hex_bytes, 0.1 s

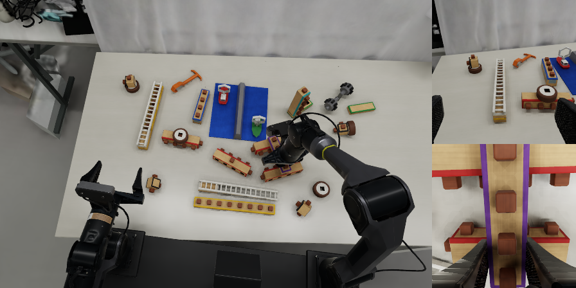R 228 885 322, -1 100 1, 95 1 30, 31. L -238 745 245, 12 24 96, 99 9 -14, 100. Camera 950, 2 92 39, 100 -2 0

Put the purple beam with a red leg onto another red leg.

7F880480D800800800FFF800800800800800800000
